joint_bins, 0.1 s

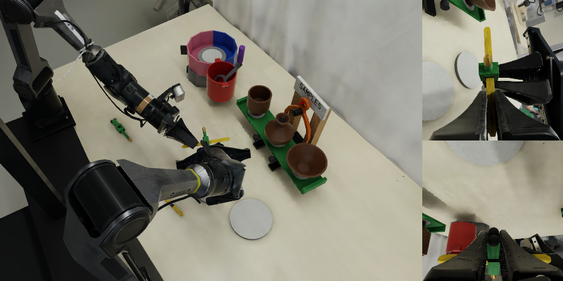R joints 10 90 -42 66 44 69, 287 -123 148, 23 67 -70, -95 33 1, 11. L joints -48 104 -42 26 -38 -83, 265 -81 162, 39 -84 -39, -16 -47 87, 7. Camera 48 -518 870, 30 48 -82, 85 -52 1

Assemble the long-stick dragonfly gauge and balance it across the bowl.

128 128 128 128 128 128 0 128 128 128 128 128 128 0
